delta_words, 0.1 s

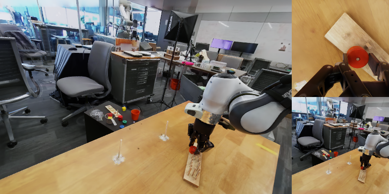R 275 430 405, 1 100 1, 27 1 -96, 41. Camera 466, 6 44 90, 99 -12 0

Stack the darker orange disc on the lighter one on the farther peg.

R right 1 up 5 near 2 open 10
